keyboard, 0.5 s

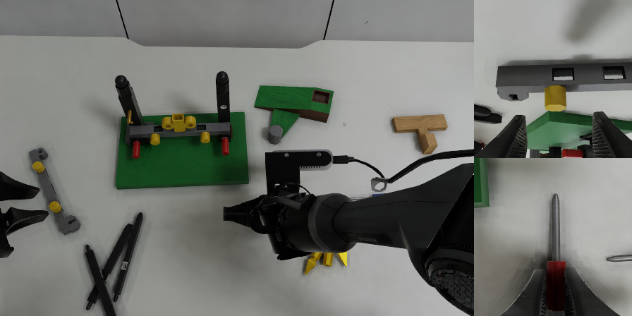R 62 684 265, 0 90 43, 100 0 -1, 10. L -316 643 256, 55 77 32, -50 0 87, 38. Camera 700, 0 89 47, 100 0 0

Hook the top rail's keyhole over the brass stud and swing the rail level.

R> x10 L> d9 f13 w6 x1
